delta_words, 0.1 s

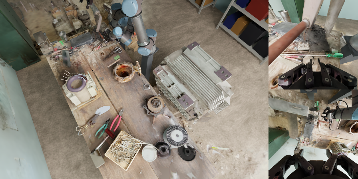R -410 870 1213, -40 85 -33, 67 3 -74, 87. L -279 1279 1216, -46 81 37, 62 0 78, 23. Camera 1314, 1 89 45, 100 -1 0

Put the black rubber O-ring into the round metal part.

R open 1 L left 3 down 2 away 2
